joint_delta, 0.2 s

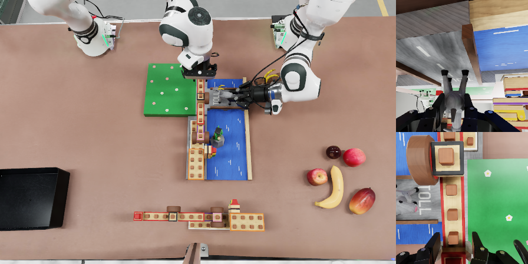R joints 41 24 23 -109 -12 131 72, 282 31 135, 0 -1 -100, -1 -100 1, 48. L joints -30 17 7 -142 -88 120 -24, 346 172 86, -19 -84 -51, 97 -23 0, 30. Camera 855 34 1047, -33 -1 -94, 0 100 -2

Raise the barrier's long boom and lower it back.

R500504500501500506499501 L501507500505496498507470
